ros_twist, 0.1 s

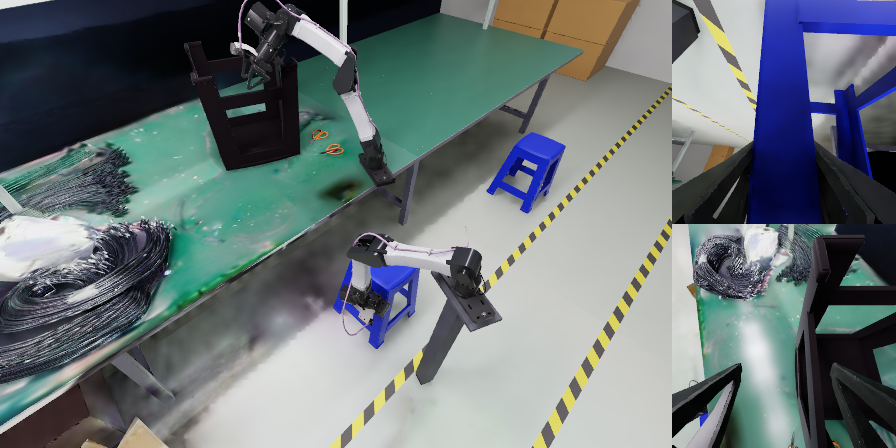R 418 -496 391, 69 2 -72, 3 -100 0, 89. L 100 59 -386, -57 -18 -80, 40 -91 -9, 51. Camera 520 689 895, -23 -65 -73, -94 34 -1

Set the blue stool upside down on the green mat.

right_twist: {linear: {x: 0.005, y: -0.003, z: -0.004}, angular: {x: 0.00, y: 0.00, z: 0.00}}
right_gripper: {position: 0.089}
left_twist: {linear: {x: 0.000, y: 0.000, z: 0.000}, angular: {x: 0.00, y: 0.00, z: 0.00}}
left_gripper: {position: 0.012}
